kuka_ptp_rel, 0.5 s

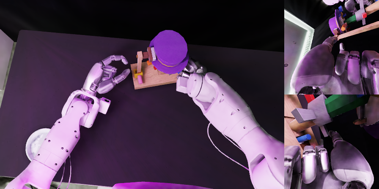R joints 67 -20 8 56 7 -35 -18, 640 -37 79, 57 79 -21, -15 36 92, 35, tips -49 -73 200, -45 -117 200, -24 -78 97, -4 -79 90, 16 -86 80. L joints 24 -34 58 81 -61 -6 18, 530 134 189, 33 -94 8, 93 31 -17, 21, tips -42 85 193, -41 113 193, -24 82 99, -5 83 92, 16 87 82. Camera 238 50 953, 26 3 -97, 11 -99 0

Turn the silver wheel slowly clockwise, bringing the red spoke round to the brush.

R: PTP_REL {A1 -1.55, A2 -2.54, A3 0.21, A4 7.12, A5 0.24, A6 -4.21, A7 1.71}
R: GRIP(37.2)
L: GRIP(23.0)
L: SET_index({index_x -0.3, index_y 0.9, index_z 0.4})
